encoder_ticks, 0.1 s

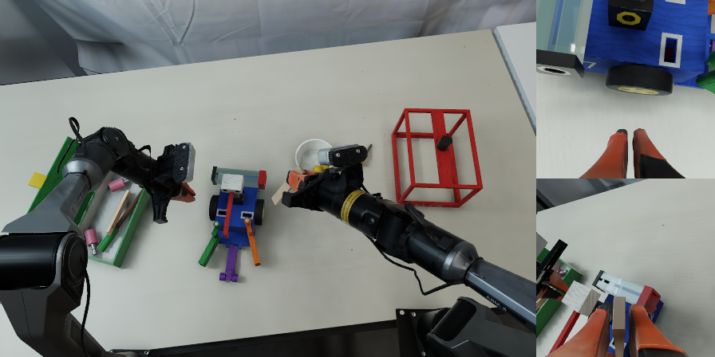R joints 37 73 -35 -43 -3 80, 283 -65 209, 67 55 -50, 27 -81 -53, 6. L joints 2 113 -71 -34 63 110, 326 154 76, -12 -46 -88, -99 13 7, 0. Camera 9 -5 867, 39 -1 -92, -12 -99 -4
2471,2873,1645,1562,2012,2958,6,2068,3335,1239,1663,2768,3294,0

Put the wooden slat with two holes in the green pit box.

2469,2891,1615,1670,2065,3064,0,2054,3323,1228,1683,2757,3263,36
